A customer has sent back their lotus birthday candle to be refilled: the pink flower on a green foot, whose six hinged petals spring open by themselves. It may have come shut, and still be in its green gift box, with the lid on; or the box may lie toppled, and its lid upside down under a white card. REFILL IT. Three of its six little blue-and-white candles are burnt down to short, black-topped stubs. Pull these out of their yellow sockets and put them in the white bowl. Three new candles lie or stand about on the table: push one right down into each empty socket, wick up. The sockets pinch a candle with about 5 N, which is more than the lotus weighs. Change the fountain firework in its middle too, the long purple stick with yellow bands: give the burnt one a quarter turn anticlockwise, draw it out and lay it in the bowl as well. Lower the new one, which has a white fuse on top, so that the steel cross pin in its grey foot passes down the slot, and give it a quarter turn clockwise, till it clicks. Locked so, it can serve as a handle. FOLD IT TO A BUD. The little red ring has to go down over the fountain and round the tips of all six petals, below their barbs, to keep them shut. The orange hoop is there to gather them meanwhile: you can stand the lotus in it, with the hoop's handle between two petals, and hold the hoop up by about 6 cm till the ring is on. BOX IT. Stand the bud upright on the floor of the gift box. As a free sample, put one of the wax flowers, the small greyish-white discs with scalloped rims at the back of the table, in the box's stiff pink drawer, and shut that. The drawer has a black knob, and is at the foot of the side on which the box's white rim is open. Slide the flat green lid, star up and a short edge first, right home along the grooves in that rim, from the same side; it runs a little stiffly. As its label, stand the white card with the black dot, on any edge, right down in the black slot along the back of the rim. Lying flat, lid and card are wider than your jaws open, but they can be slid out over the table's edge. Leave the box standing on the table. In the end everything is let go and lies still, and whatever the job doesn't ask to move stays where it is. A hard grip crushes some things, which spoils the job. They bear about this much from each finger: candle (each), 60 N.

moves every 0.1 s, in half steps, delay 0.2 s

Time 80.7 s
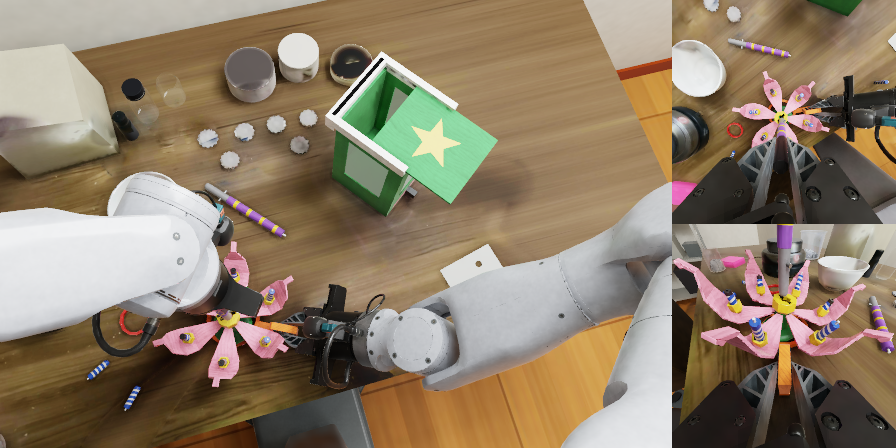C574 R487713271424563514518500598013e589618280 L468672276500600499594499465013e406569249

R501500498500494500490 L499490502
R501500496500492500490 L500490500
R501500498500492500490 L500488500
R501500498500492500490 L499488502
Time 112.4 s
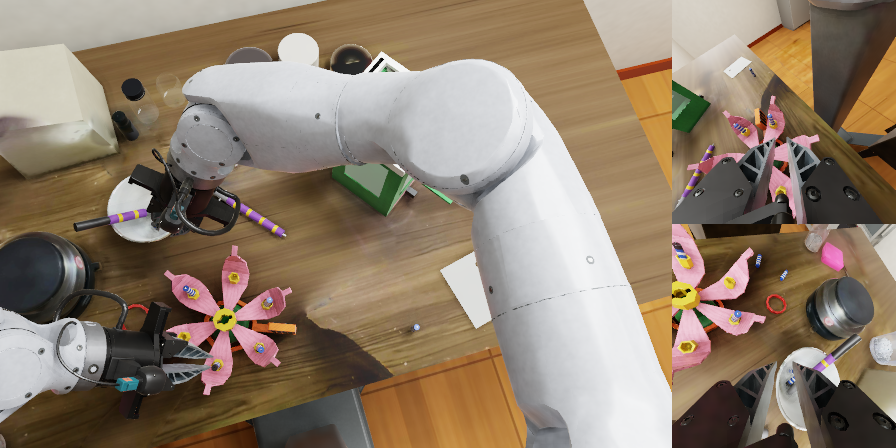C574 R445697303454584470413464534016e534599297 L464694258569573501472527408014e384597209

R535494466493502504500 L505516476496514501500
R537494465493502502500 L503506490
R540492455491504504500
R549494445489504503500
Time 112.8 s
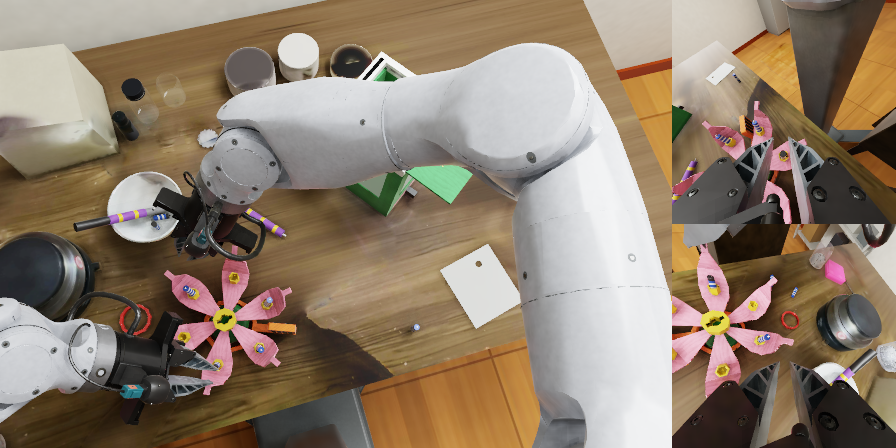C574 R453696293451580466415464537011e544597299 L465696254568573492462526411017e385598213

R535496466493504502500
R533496464493502504495
R540494453493504504495
R544496448491504504500
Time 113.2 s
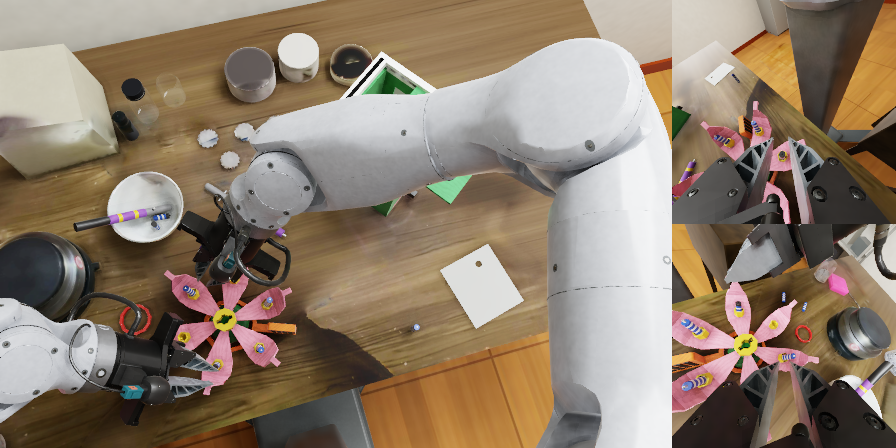C574 R461695284449577462416464541009e553596299 L465696254568573492462525411017e385598213

R533494464493502504500
R520506473495502503496
R514516473
R512520474496502501500
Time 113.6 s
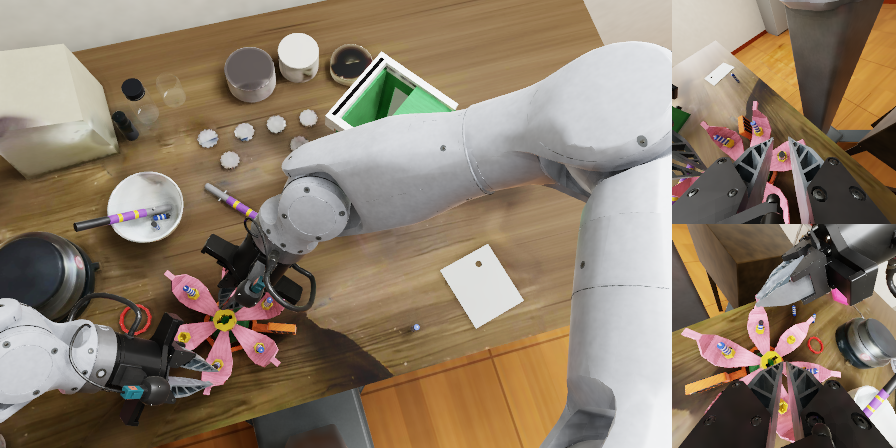C574 R468694275446573459418464544001e561596298 L465697254568573492462525411017e385598213

R508516479
R507514483
R506510487
R505508489498502501500
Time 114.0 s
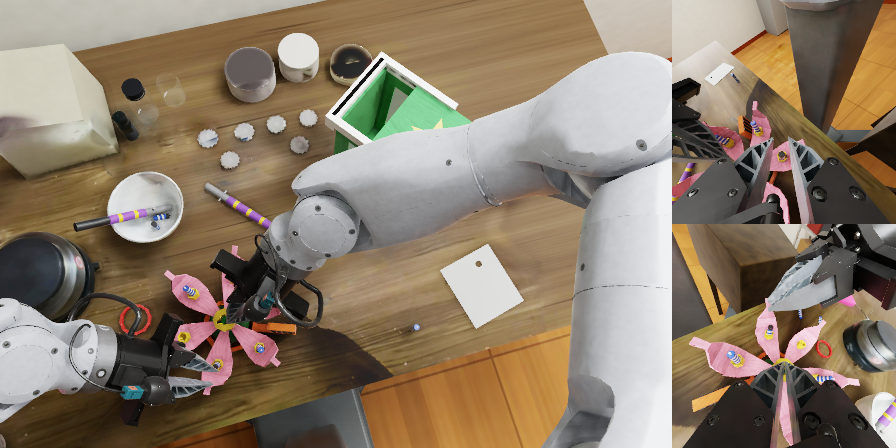C574 R470698271445572458418464546000e562599298 L465697254568573492462525411017e385598213

R503506490
R503506490
R502506492
R505506491498500499500
